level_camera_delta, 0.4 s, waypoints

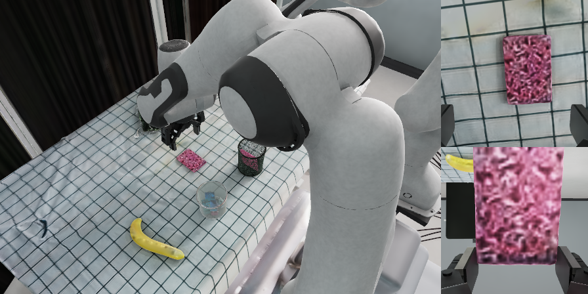R 83 668 650, -53 28 -80, 83 0 -55, 55. L -112 752 657, -1 100 0, 72 1 70, 85. Camera 880, 0 77 64, 100 1 0

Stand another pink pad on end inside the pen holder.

R511508500492510504460 L501513525500500499499
